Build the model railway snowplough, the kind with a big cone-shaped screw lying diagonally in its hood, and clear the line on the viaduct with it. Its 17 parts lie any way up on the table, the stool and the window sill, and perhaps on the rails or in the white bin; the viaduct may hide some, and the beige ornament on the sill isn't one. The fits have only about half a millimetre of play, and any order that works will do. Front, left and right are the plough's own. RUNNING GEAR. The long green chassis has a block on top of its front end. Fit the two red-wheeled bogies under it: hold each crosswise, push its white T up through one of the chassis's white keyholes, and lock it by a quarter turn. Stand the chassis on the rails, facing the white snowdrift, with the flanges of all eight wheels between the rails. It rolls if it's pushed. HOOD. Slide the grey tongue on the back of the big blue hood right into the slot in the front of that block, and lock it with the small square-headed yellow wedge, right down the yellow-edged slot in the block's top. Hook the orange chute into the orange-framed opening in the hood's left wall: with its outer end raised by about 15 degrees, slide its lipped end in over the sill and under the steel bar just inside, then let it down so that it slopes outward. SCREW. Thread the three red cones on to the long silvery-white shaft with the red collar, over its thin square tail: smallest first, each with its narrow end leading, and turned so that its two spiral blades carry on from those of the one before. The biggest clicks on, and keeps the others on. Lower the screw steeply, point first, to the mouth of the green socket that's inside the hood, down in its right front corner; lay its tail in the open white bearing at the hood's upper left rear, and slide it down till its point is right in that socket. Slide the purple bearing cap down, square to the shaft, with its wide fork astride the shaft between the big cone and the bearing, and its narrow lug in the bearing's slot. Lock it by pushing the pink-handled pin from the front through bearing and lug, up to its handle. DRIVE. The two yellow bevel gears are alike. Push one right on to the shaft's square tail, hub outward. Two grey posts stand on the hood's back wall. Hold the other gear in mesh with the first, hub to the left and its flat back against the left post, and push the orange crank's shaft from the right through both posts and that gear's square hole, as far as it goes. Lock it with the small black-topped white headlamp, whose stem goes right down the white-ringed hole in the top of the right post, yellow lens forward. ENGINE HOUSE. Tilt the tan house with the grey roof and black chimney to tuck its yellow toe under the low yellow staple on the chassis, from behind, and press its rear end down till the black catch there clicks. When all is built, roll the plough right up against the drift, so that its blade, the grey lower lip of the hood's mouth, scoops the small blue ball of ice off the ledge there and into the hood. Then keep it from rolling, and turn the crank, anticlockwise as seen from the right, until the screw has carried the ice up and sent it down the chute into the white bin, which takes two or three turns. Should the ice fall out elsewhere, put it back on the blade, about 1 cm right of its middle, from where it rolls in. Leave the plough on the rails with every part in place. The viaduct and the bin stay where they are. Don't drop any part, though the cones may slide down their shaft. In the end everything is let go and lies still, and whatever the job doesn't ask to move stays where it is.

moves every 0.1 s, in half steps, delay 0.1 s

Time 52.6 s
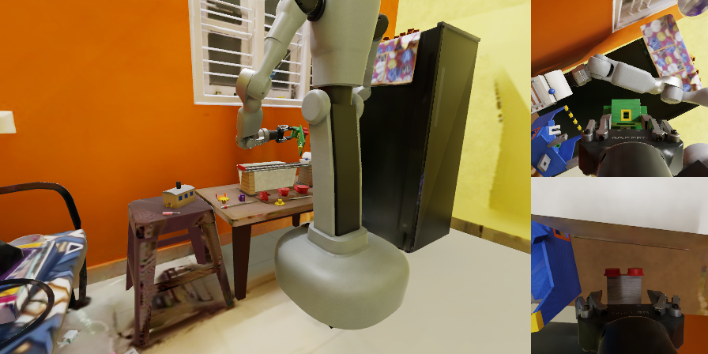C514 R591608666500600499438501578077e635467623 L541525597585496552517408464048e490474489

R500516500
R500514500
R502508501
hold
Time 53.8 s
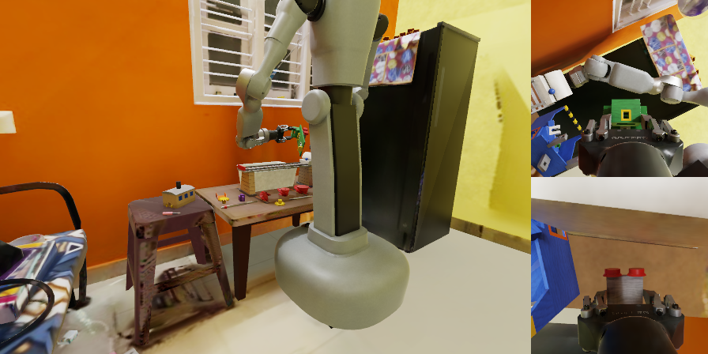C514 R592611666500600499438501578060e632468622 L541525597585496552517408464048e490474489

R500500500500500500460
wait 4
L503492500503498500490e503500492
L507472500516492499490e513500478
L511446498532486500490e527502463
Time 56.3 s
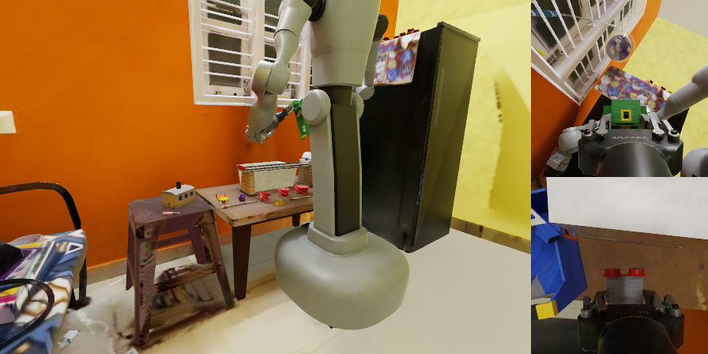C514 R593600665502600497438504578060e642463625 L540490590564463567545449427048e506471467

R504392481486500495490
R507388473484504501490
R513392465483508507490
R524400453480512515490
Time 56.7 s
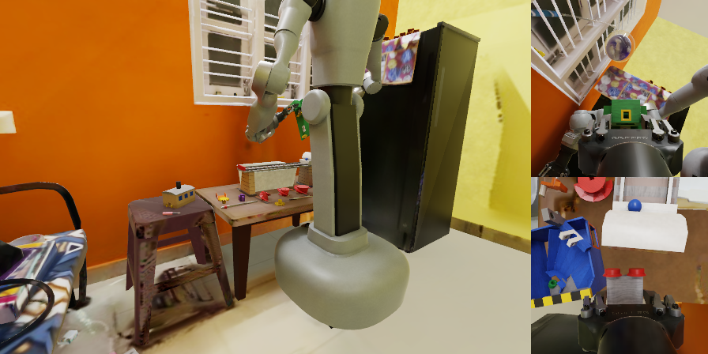C514 R595579659503599486440513579060e655455628 L540490590564463567546449427048e506471467

R528406444479516522490
R529414439478518524490
R521420439477518525490
R507430441477516525490
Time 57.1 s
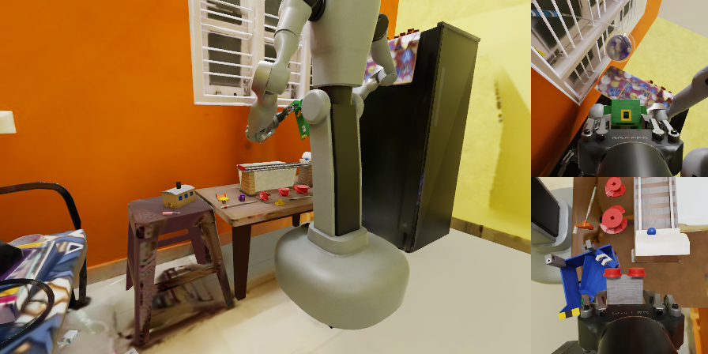C514 R599561647485594470447518583060e673444625 L540490590564463567546449427048e506471467

R505438442475516524490
R487448439475516524490
R480458442475514524490
R471464440474512526490
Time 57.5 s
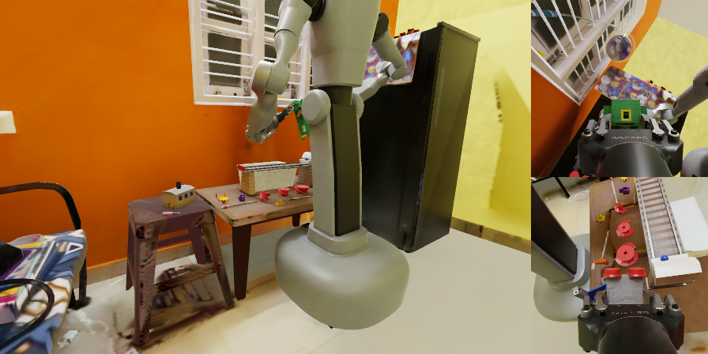C514 R596549634464583457453524585060e683437620 L540490590564463567546449427048e506471467

R473468444475512524490
R490482466486508512490
R488482465485508514490
R471468455479512522490
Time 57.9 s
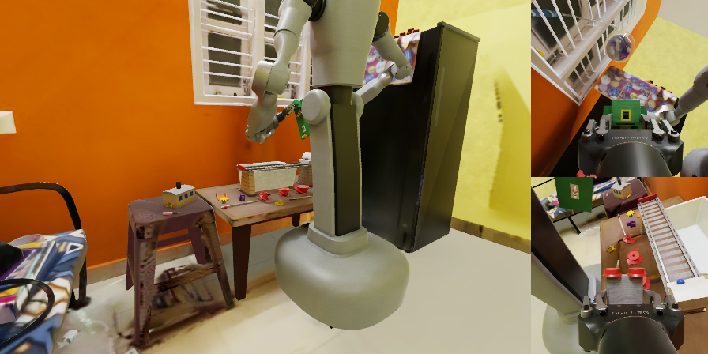C514 R591543624448569449455529585060e685437617 L540490590564463567546449427048e506471467

R485482462485508514490
R483480461484508516490
R471468455478510524490
R483484461484506513490
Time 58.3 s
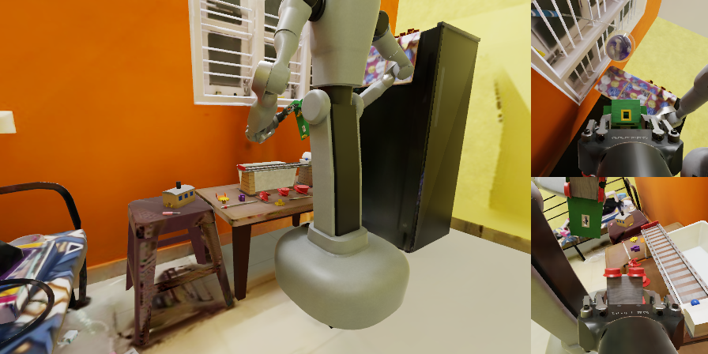C514 R586537616436553445457534584060e686438614 L540490590564463567546449427048e506471467

R481482462484508513490
R472468453479512522490
R483482458484508516490e503522475
R483482458482508514490e500524473
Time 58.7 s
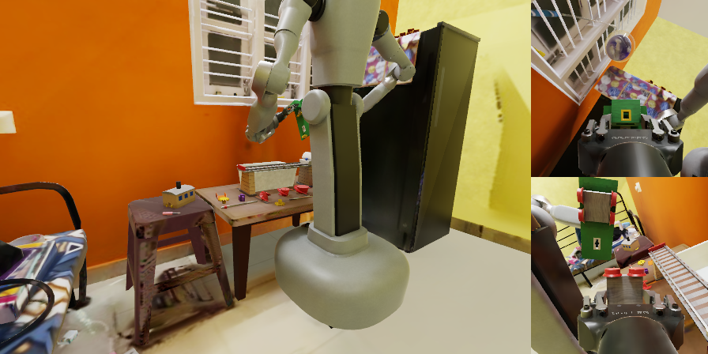C514 R581532607427538443457539581060e687441610 L540490590564463567546449427048e506471467

R470468456478512524490
R482482460484506516490
R482482460482506514490
R473468456478512521490
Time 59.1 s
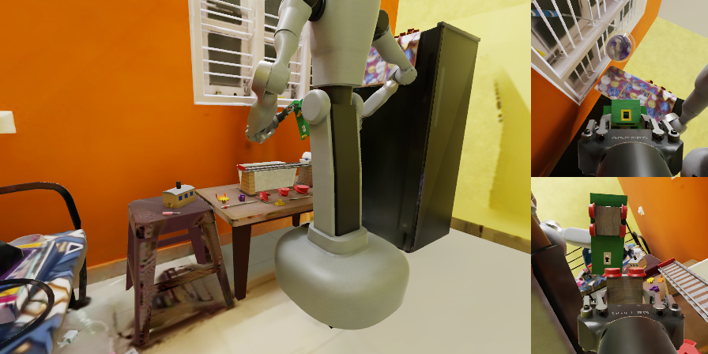C514 R576528600420521444457544579060e686446605 L540490590564463567546449427048e506471467

R481482457484508516490
R481484462486506512490
R470478464484508516490
R476484465487504511490
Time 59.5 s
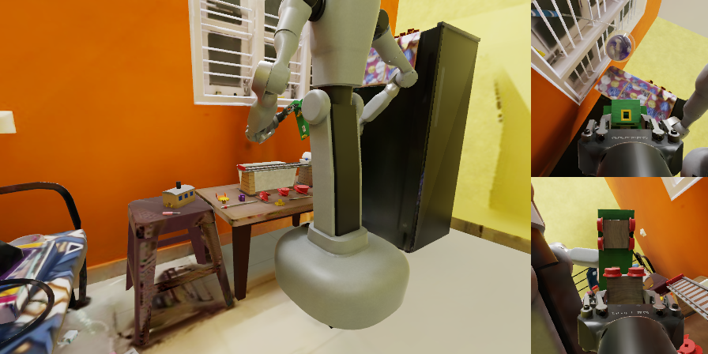C514 R570523592415505448456547576060e685451601 L540490590564463567546449427048e506471467

R478492472494502505490
R473492479497502505490
R470490474495502504490
R483494483e495504504
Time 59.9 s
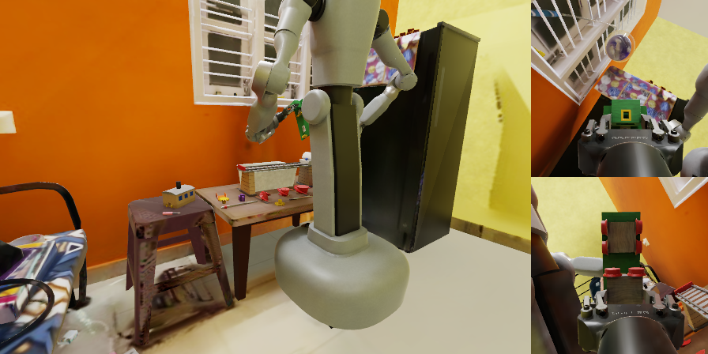C514 R565521587413498450456549575060e683455598 L540490590564463567546449427048e506471467

R488496486e495502507
R487496491
R486496492
R484496491
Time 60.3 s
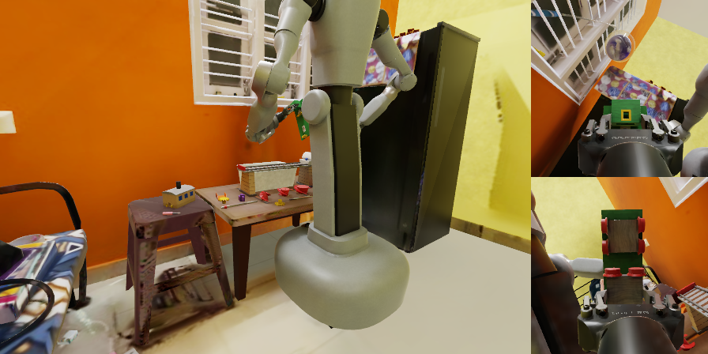C514 R562521584413498450456550575060e683455598 L540490590564463567546449427048e506471467

R484496491
R486496492
R487496491
R490496493
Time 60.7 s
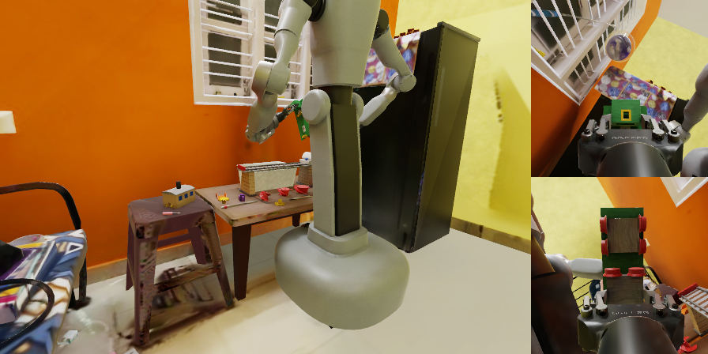C514 R559521583413498450456550575060e682456598 L540490590564463567546449427048e506471467

R495496497
hold
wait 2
R495498497500498503490
R489500495
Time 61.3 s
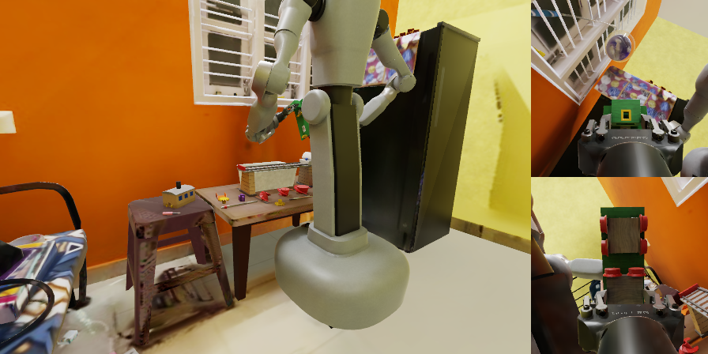C514 R558520582413497450456549575060e681457598 L540490590564463567546449427048e506471467

R486502495
R489504495499498502490
R494502498
hold
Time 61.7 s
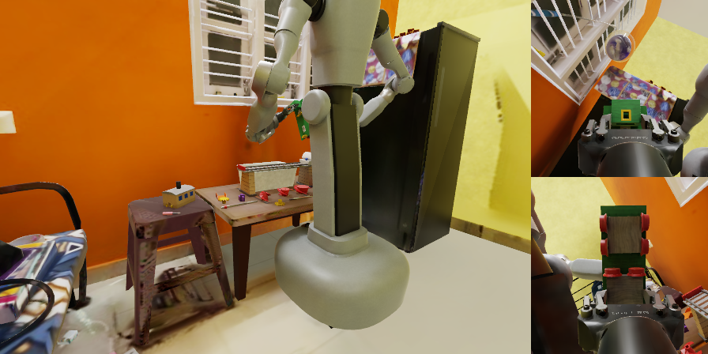C514 R556520581414496449454549574060e680459598 L540490590564463567546449427048e506471467

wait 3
R498500499
R493500495
R493500495
R495498497
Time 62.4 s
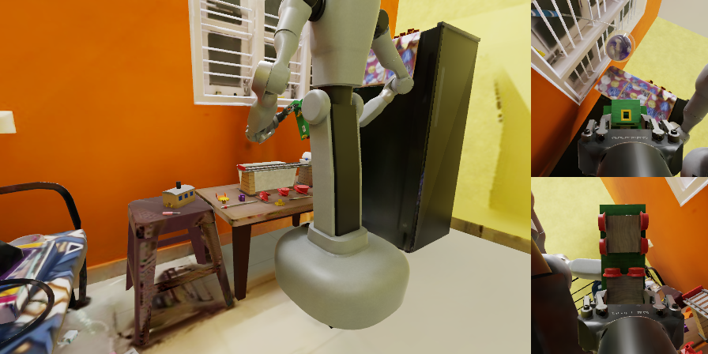C514 R556521581414496449454549574060e679459597 L540490590564463567546449427048e506471467

R497498498
R495498497
R495498497
R497498498
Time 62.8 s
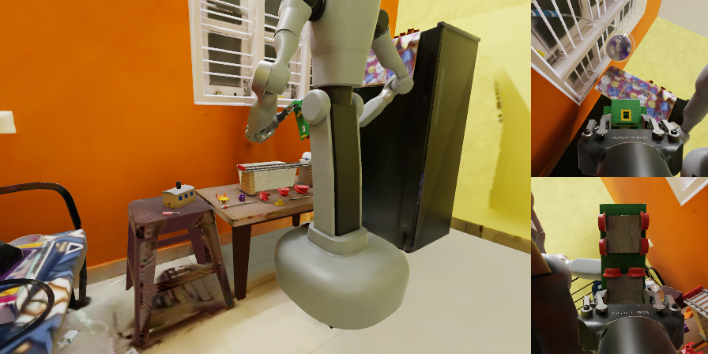C514 R555521581414496449454549574060e679460597 L540490590564463567546449427048e506471467

hold
R497498500
R496498499
R497498498
hold
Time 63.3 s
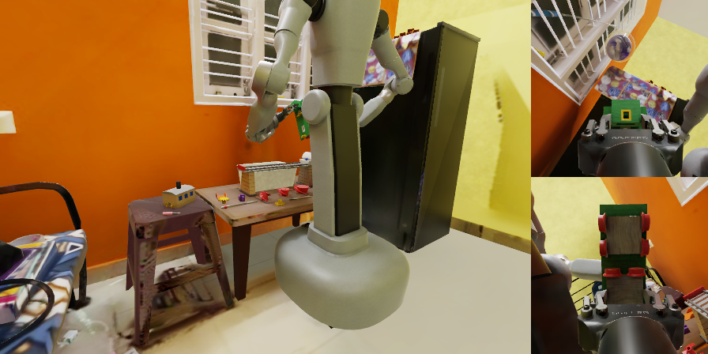C514 R554520580414496449453549574060e679460597 L540490590564463567546449427048e506471467

hold
R500502500
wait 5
R503502502
R508502506
R511504505498502503490
R515506506497504505490
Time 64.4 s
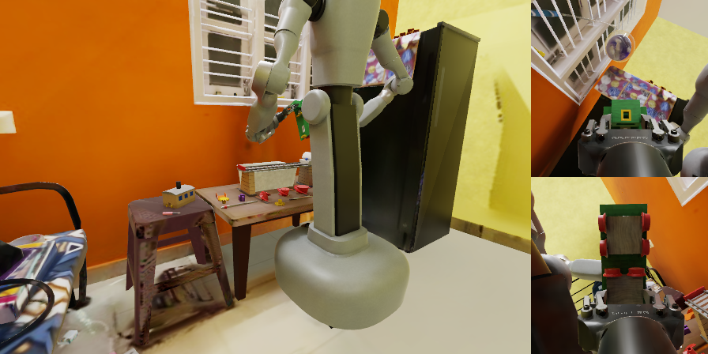C514 R555520580414495449453549574060e679460597 L540490590564463567546449427048e506471467

R508506503
R503502502
hold
hold
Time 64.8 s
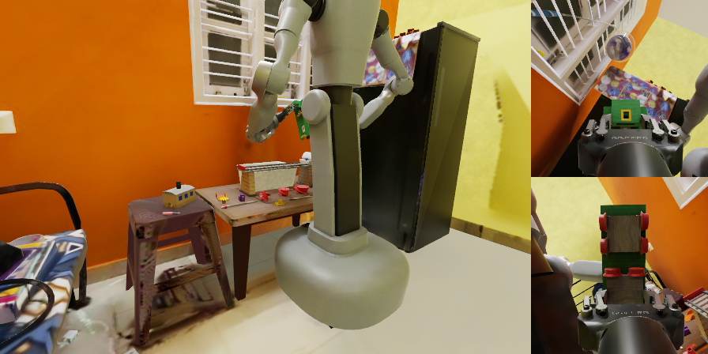C514 R556521581414493450454549574060e678461596 L540490590564463567546449427048e506471467

R496498499
R491498496
R492498494
R493498495
R496500495
R496500495
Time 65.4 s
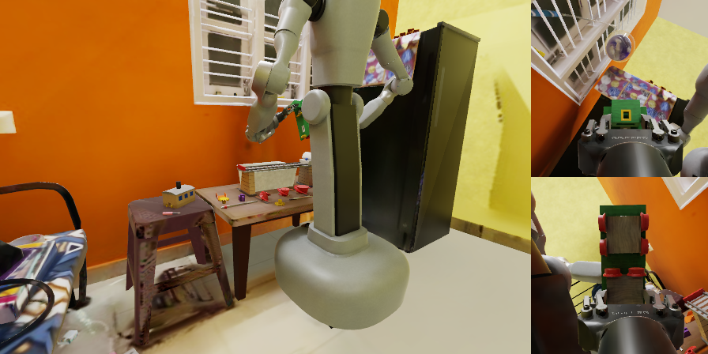C514 R555521580413493450454549574060e678461596 L540490590564463567546449427048e506471467

R498500496
R498500496
R498500496
R497500498
hold
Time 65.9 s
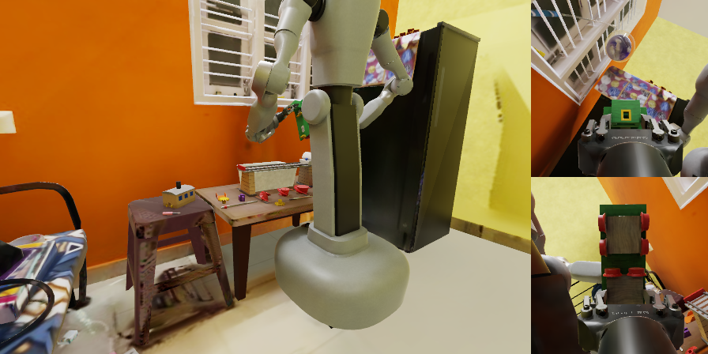C514 R554521580413493450454549574060e678461596 L540490590564463567546449427048e506471467

R498500499
hold
R498500499
hold
R498500499
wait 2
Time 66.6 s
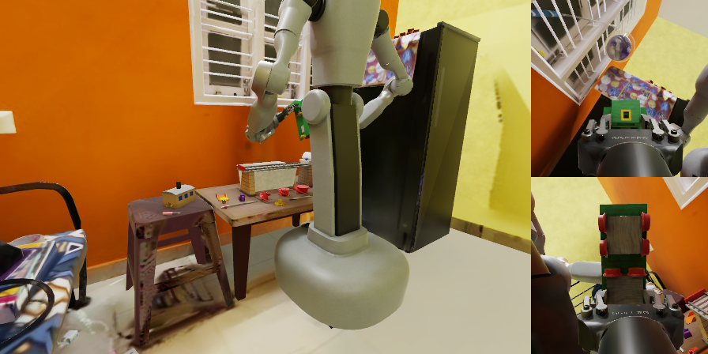C514 R553521579413493450454549574060e678461596 L540490590564463567546449427048e506471467

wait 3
R503502502
R508502503
R511504505498502503490
R514506505497504505490
R508506503
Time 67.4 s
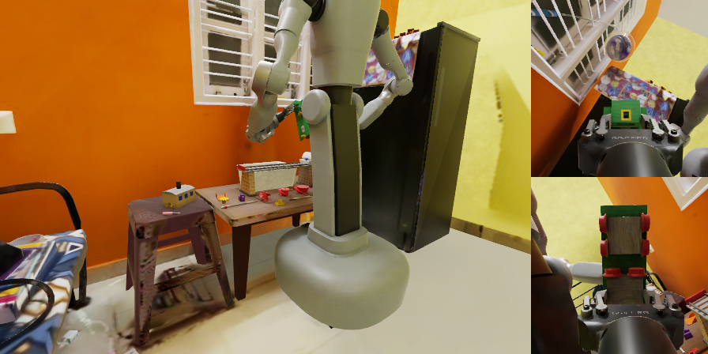C514 R555521580413491451453549573060e678462596 L540490590564463567545449427048e506471467

R502502504
R499498504
R499500504
hold
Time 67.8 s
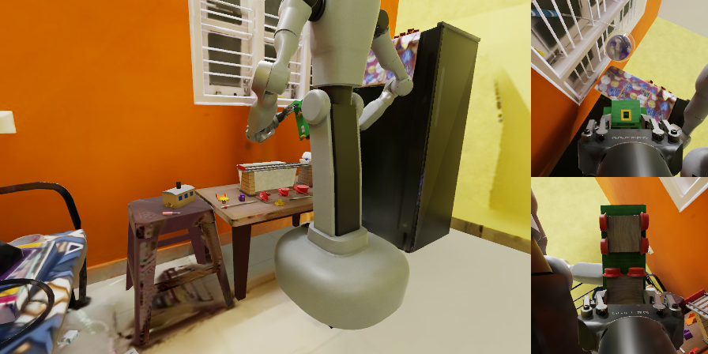C514 R555521580413490452454549574060e677462595 L540490590564463567545449427048e506471467

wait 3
R496498499
R491496496
R491496496
R495498494
R496498495
R498500496
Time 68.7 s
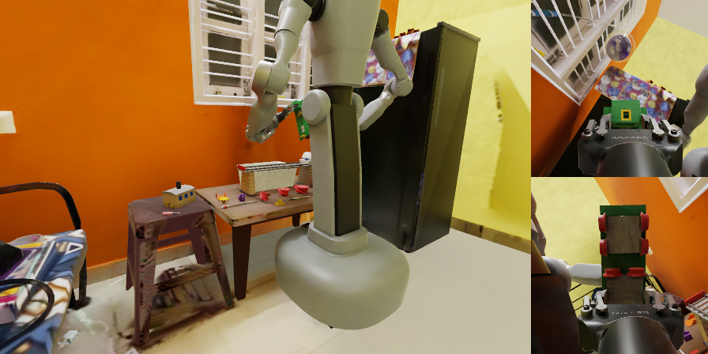C514 R554521579413490452454549574060e677463595 L540490590564463567546449427048e506471467

R499502494
R498502496
R498502496
hold
R498502499
R498500499
R498500496
R498500496
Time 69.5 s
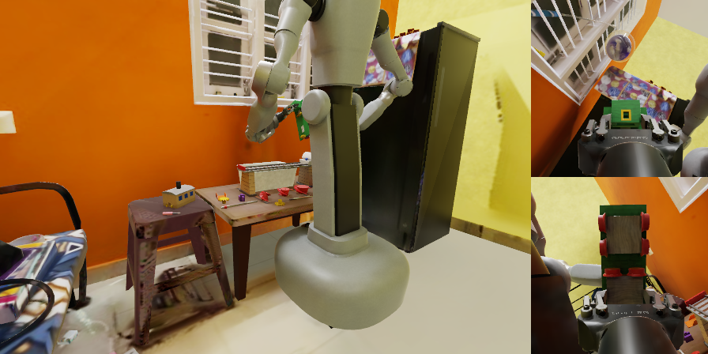C514 R553521579413490452454549574060e677463594 L540490590564463567546449427048e506471467

R501500496
R498500496
R498502496
hold
hold
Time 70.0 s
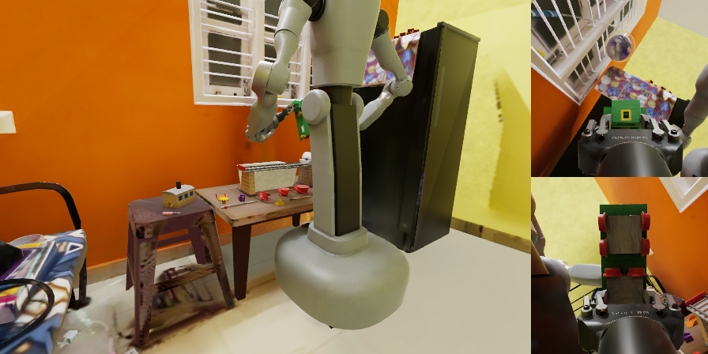C514 R553521579413490452454549574060e677463594 L540490590564463567546449427048e506471467

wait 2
R500502497
R497502498
R497500498
R497500498
R495500497
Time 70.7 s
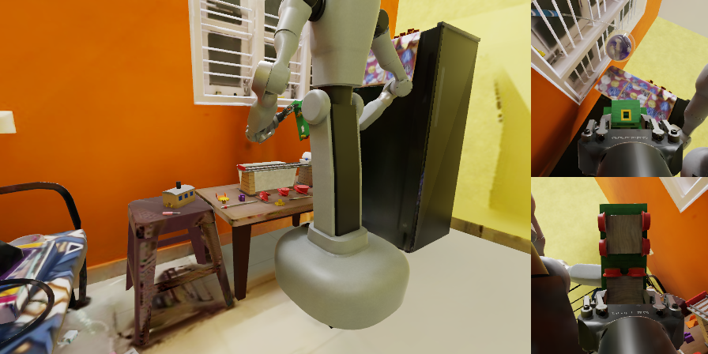C514 R552521578413490452454549574060e676463594 L540491590564463567546449427048e506471467

R495500497
R495500497
R495500497
R495500497
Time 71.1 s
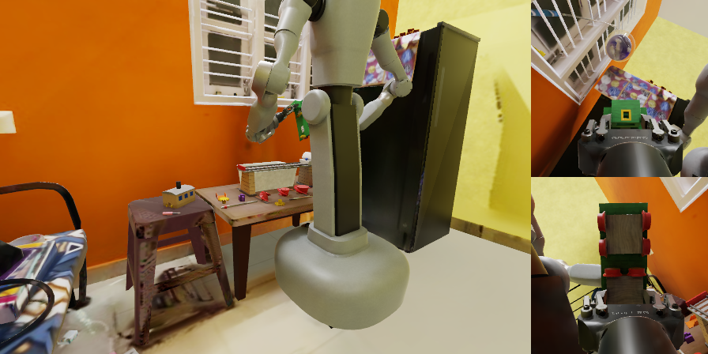C514 R551521578413490452454549574060e676463594 L540491590564463567546449427048e506471467

R495500497
R497500498
hold
hold
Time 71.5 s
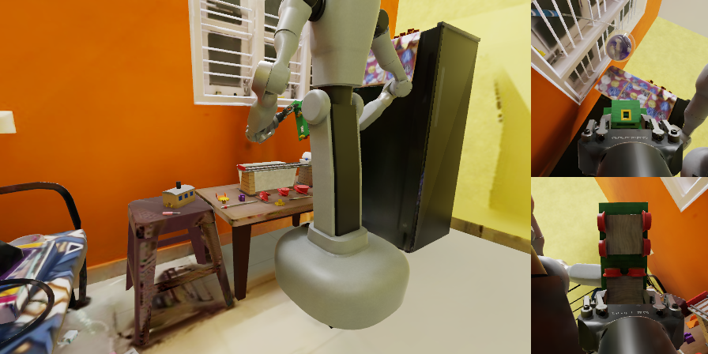C514 R551521578413490452454549574060e676464594 L540491590564463567546449427048e506471467

hold
R498500499499502502490
R498500499498502503490
R500502497497504505490
hold
R500502497
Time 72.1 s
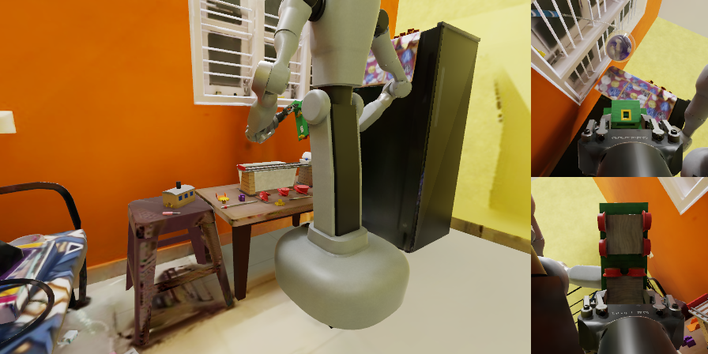C514 R550521577412487454454549574060e675465593 L540491590564463567546449427048e506471467

hold
R498502499
hold
R498500499
R498500499
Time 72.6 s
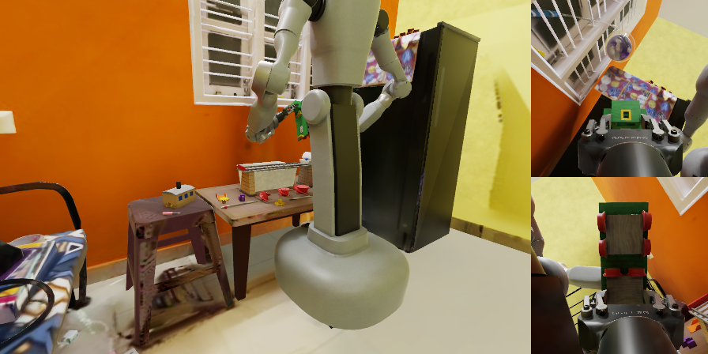C514 R550521577412487454454549574060e674465592 L540491590564463567546449427048e506471467

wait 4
R498500499488502499490
R497500498477502498490
R498502499469498492490
R500502500468496487490
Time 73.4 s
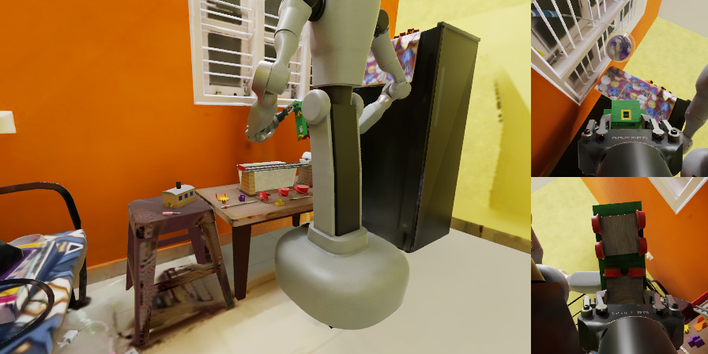C514 R549521576412484456455558568060e673467592 L540490590564463567546449427048e506471467

R502500501470494486490
R502500501470494486490
R503500502469492485490
R503500502469492485490
